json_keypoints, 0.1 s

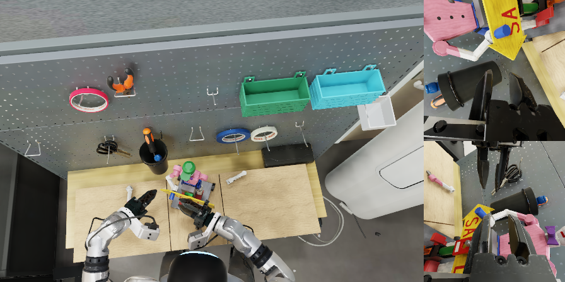R 244 88 265, 41 90 -10, 48 -12 87, 22. L 271 184 244, 71 -47 -52, -30 46 -84, 24. Camera 75 -10 1257, 36 2 -93, 8 -100 1
{"right": {"points": [194.5, -20.4, 277.5, 234.2, 90.7, 246.9, 254.3, 85.6, 283.5]}, "left": {"points": [185.1, 240.9, 306.5, 263.9, 194.1, 226.0, 277.1, 174.0, 262.6]}}

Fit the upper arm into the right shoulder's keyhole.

{"right": {"points": [201.4, -39.7, 287.1, 239.4, 75.9, 282.8, 266.1, 60.8, 310.3]}, "left": {"points": [178.1, 255.8, 290.8, 258.8, 210.2, 211.4, 280.8, 203.8, 250.2]}}
